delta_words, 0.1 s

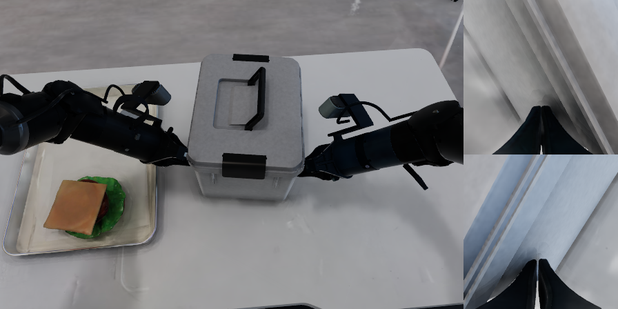R 120 526 306, -64 74 20, 73 51 45, 0. L -74 519 322, 67 73 13, 67 -53 -52, 0. Camera 609, 0 85 53, 100 0 0

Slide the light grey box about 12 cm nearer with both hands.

R left 3 up 9 near 20 ccw 3 tipleft 2 L right 8 up 9 near 23 cw 3 tipright 1
